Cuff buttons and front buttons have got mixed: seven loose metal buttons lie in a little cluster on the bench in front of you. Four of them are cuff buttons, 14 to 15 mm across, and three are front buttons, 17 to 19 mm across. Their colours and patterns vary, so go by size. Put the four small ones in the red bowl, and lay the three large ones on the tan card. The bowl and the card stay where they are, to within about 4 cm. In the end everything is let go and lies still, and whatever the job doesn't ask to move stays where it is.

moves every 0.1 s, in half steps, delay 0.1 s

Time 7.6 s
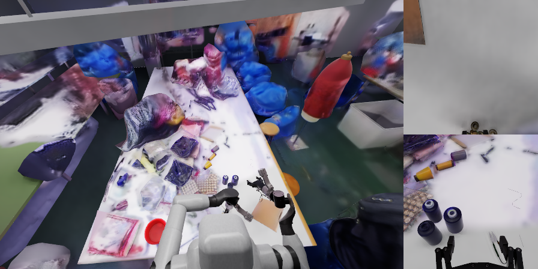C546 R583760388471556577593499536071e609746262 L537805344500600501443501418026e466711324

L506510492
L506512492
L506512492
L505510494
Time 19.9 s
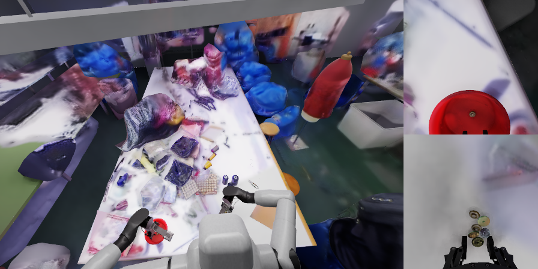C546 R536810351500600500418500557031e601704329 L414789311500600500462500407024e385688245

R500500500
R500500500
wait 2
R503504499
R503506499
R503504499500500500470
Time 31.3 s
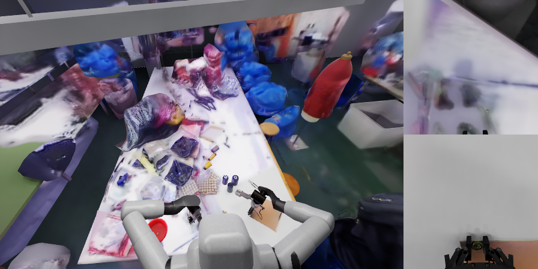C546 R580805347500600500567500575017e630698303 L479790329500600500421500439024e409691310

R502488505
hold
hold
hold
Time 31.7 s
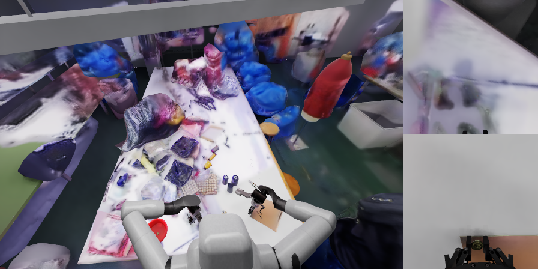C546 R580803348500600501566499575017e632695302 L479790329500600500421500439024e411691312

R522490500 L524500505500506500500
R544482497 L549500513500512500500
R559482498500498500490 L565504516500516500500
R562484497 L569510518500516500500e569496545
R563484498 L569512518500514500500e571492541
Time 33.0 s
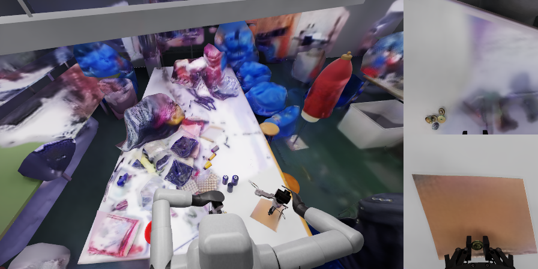C546 R616800346499600501563500577017e639688285 L516797338500600500407500463024e446695327

R539548492496498498490 L551518514500514500500
R519544494 L543516512502514501500
R505530498 L535514510500512500500
R504520497 L529512510500510500500
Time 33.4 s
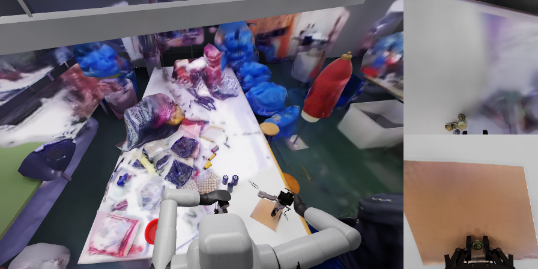C546 R621808345500600500563500578017e638690287 L525800341500600499404500473024e455697327

R501510498500500500514 L522510509502510501500
R501504498500500500513 L520508505502510501500
R501484498500500500510 L513506504500506500500
R501470498 L507504504e504516497
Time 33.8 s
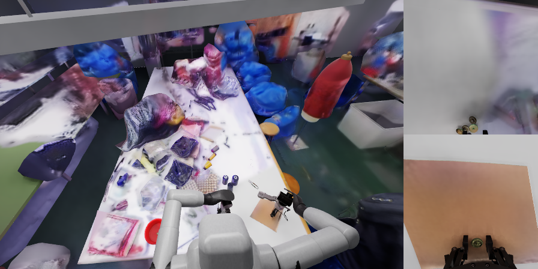C546 R621808344500600499563501578029e638690287 L529802342500600500402500479024e459699327

R501466503 L503502504500502500500e499514497
R500470504
R500476504 L500500504
R500482504
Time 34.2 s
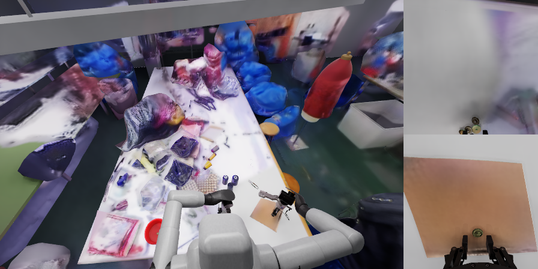C546 R621802344500600499563501578029e639688284 L530802342500600499402500480024e460701327

R501484503 L501500503502502501500
R501484503
R501484503 L500500500
R501484503
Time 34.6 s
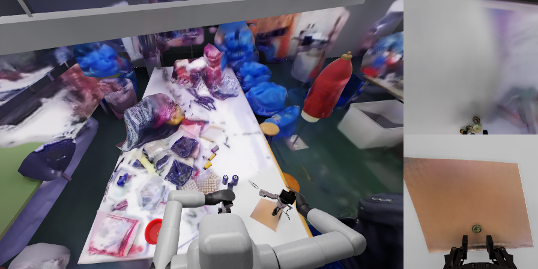C546 R621800345500600500563501578029e640688283 L530802342500600500402500480024e460701327

R502490501
R501496503
hold
hold
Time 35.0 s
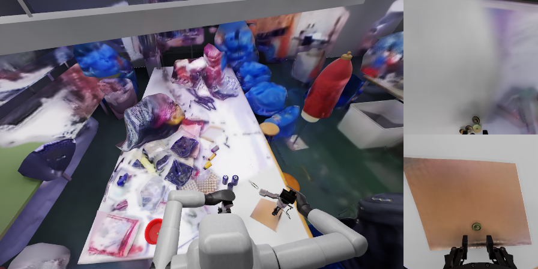C546 R621798345500600500563501578029e640688282 L530802342500600500402500481024e460701327

hold
L500510491
L499520484
L501528480
L502530483
L501526489
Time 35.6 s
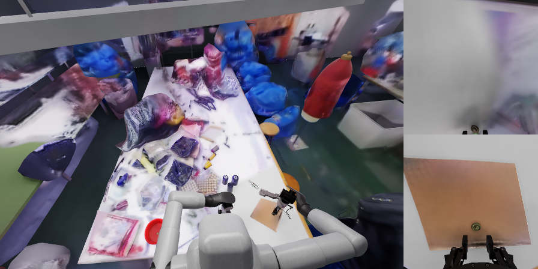C546 R621798345500600500563500578029e640688282 L530807339500600500402500481024e460703326

L500520496e497528492
L500514500e496526494
L502512496
L500508500
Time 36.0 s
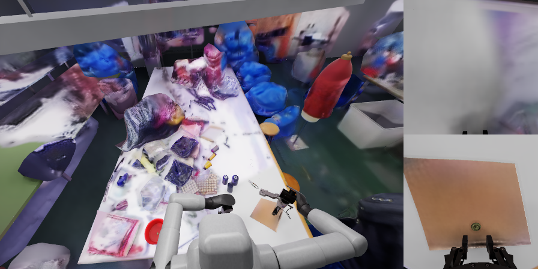C546 R621798345500600500563500578029e640688282 L530810339500600500402500481024e461707325

L502506501
L500506500498500499475
L500506500498500499475
L500504500500500500486
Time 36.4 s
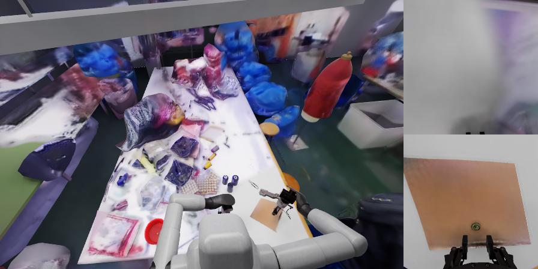C546 R621798345500600500563500578029e640688282 L530810339500600500402500481012e461707325

L500502500500500500489
L500502500500500500489
L500502500500500500489
L500488500
L500476500
L499460502e485488504
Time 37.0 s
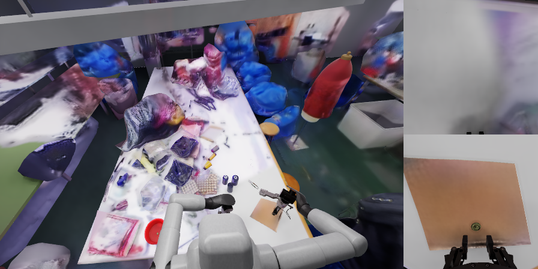C546 R621798345500600500563500578029e640688282 L530809338500600500402500482012e460706325

L500452504e484482506
L503468504
L501486503
hold
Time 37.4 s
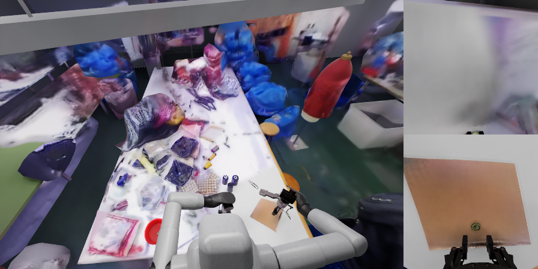C546 R621798345500600500563500578029e640688282 L530803339500600500402500482012e458704326

hold
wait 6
R485500499500492500500 L478488496500494500490
R471500499500486500500 L457476492500488500490
R458500500500484500500 L442470492500486500490
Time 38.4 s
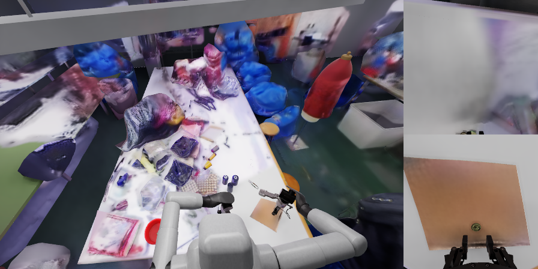C546 R619798345500600500559500581029e640688283 L526801338500600500403500477012e453702326

R456500499500484500500 L436468489500486500490
R458500500500484500500 L438470490500488500490
R459500498499484502500 L438474490500488500490e444456495
R457502497499484502500 L434476490500486500490e444450492
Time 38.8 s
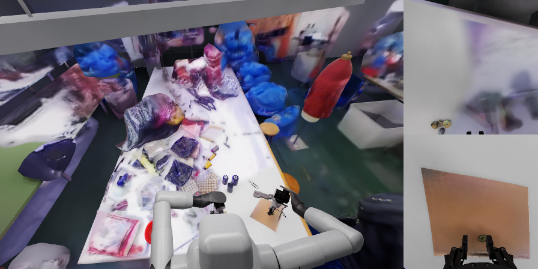C546 R610798345500600500550500587029e639688286 L513795335500600499406500467012e440697325

R459502498500486500500 L431478495502488501490
R458502500500486500500 L433482492500488500490
R457502497500484500500 L431486486500486500490
R459502498500484500500 L433488487500486500490e444466477
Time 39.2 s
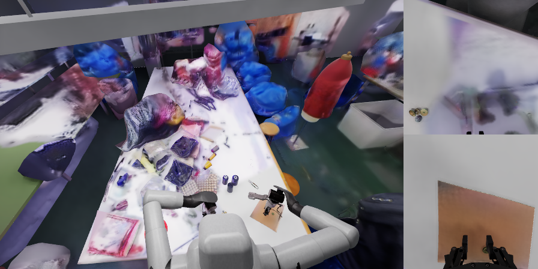C546 R602798346500600500540499592029e638689289 L499791333500600500409499458012e429690322

R459502498499484502500 L433492487500488500490e448466475
R459500498497484501500 L428492492502488501490
R459500498500486500500 L431496491500486500490
R459500498500486500500 L431498491500486500490
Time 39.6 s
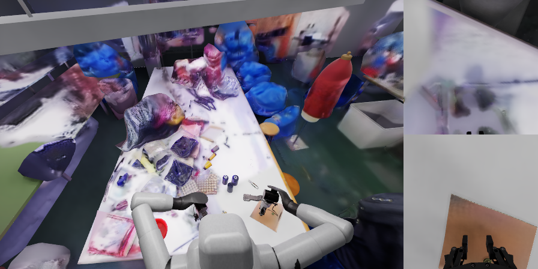C546 R594798346500600500531500595029e636689294 L486789331500600499414499450012e417686316

R457502497500484500500 L429500490502486501490
R459502498500484500500 L432500489502486501490
R459502498500484500500 L433500487500488500490
R457502497497484501500 L428500487501486498490
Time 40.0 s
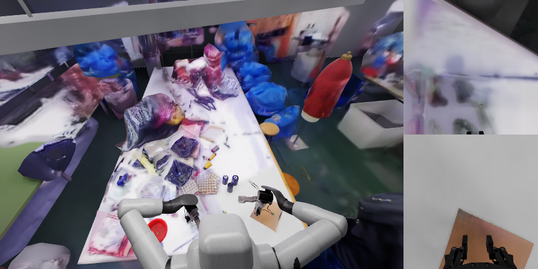C546 R586798346500600501520499598029e634690298 L472789328499600499419499442012e406684307

R460500496497486501500 L432500489501486498490
R461500499500486500500e489514519 L433500487500486500490
R459502498500484500500e488516521 L430500488500488500490
R456504494499486502500 L432502489500488500490
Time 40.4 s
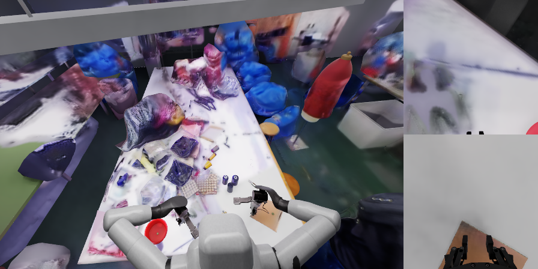C546 R578798346500600500510500600029e631691303 L458789326500600499425500434012e396682295

R458502495499486502500 L432502489500486500490
R457502497500484500500 L430500488500486500490
R459502498500484500500 L431500486500486500490e465516421
R460502496498484499500 L431500486500486500490e469522418
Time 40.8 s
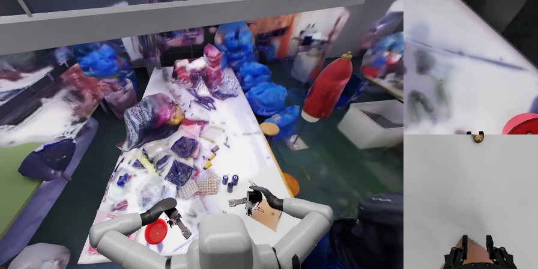C546 R570798346500600501499499600029e628693308 L443789324500600500431500427012e389683282

R459502498498484499500 L432502485500486500490
R461502499500486500500 L433502487500486500490
R461502499500486500500 L430502488500486500490
R461502499500484500500 L426502488500484500490
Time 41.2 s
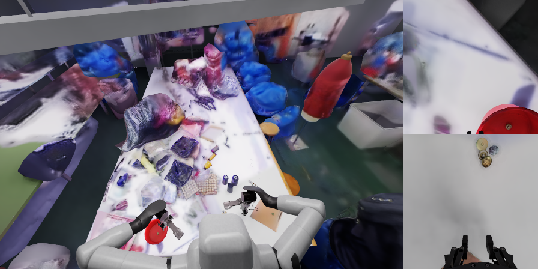C546 R562798346500600500489500599029e623694314 L430789321500600500438500421012e385686267

R462502499500486500500 L430502488500486500490
R461504499500486500500 L432516489500486500490
R459506498500484500500 L433528487500484500490
R462504497497484501500 L440532486499486502490
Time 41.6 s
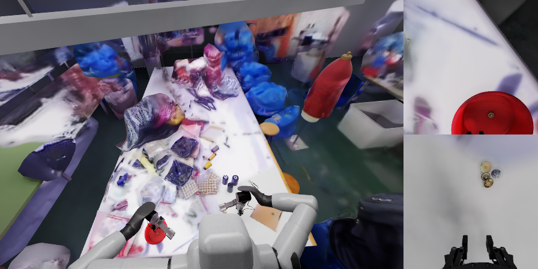C546 R554799346500600501478499598029e618695319 L416791319501600500447500415012e384687258

R456504499497484501500 L457548488499486502490
R451506500500482500500 L470564492500486500490
R463506498500486500500 L483552489497490501490
R466506497500486500500 L491542491497490501490
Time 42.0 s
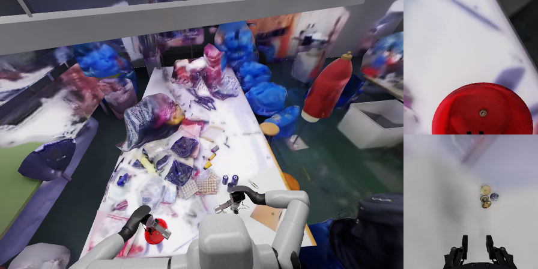C546 R545800346500600500468500595029e611696325 L410801318500600500455500411012e384688258

R461508499500482500500 L499542497500490500490e501514521
R456508499500480500500 L498534495497492501490e501516516
R462506499500482500500 L500524491497492501490
R470506499500484500500 L500512496500496500516
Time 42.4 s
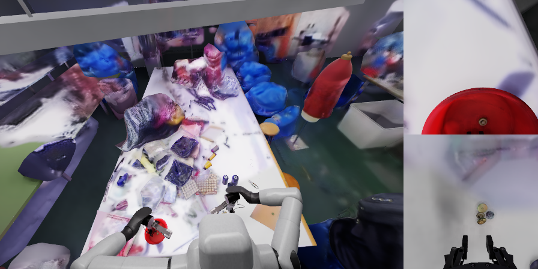C546 R537801346500600500456500590029e605696329 L409807317500600500462500408012e384689261

R474506498500484500500 L501506498500500500516
R480506499498486499500 L500492500500500500513
R483506498498488499500 L500482500
R487506498500490500500e489508504 L501460503
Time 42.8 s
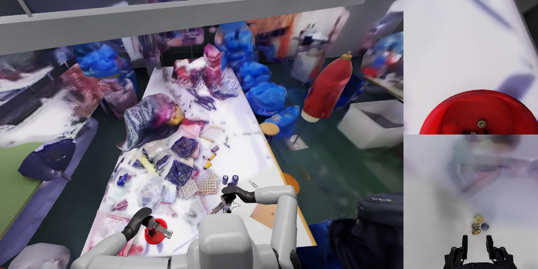C546 R533802346500600500448500585029e600696331 L409806317500600500463499407026e384689260

R492504498500492500500 L501448503
R493504496 L500450504
R495502497499496502500 L500464504
R495502496 L500472504
